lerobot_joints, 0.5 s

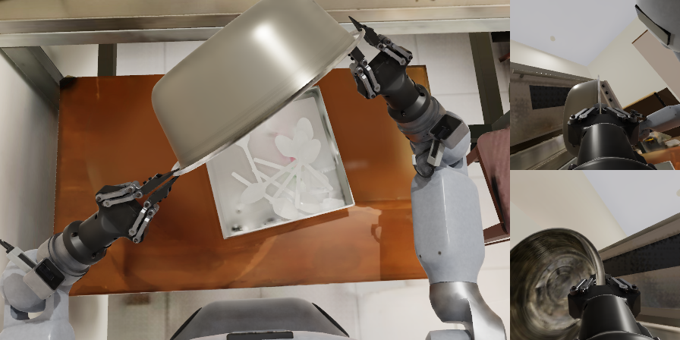R joints -51 76 30 76 48 45 -73, 511 -144 342, 35 61 71, 63 -72 30, 20. L joints 88 -75 -42 -110 -34 -40 66, 321 102 303, 40 -79 46, -71 -58 -39, 5. Camera 122 4 1014, 27 -1 -96, -5 -100 0
{"right_j1.pos": -51.0, "right_j2.pos": 76.3, "right_j3.pos": 30.4, "right_j4.pos": 75.8, "right_j5.pos": 47.8, "right_j6.pos": 44.7, "right_j7.pos": -72.5, "right_grip.pos": 22, "left_j1.pos": 88.3, "left_j2.pos": -74.6, "left_j3.pos": -41.9, "left_j4.pos": -109.6, "left_j5.pos": -34.3, "left_j6.pos": -39.9, "left_j7.pos": 66.0, "left_grip.pos": 6}

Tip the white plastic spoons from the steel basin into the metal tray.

{"right_j1.pos": -56.8, "right_j2.pos": 69.9, "right_j3.pos": 28.2, "right_j4.pos": 94.8, "right_j5.pos": 30.6, "right_j6.pos": 19.8, "right_j7.pos": -54.5, "right_grip.pos": 0, "left_j1.pos": 98.7, "left_j2.pos": -75.1, "left_j3.pos": -43.0, "left_j4.pos": -113.5, "left_j5.pos": -44.8, "left_j6.pos": -29.1, "left_j7.pos": 61.5, "left_grip.pos": 0}
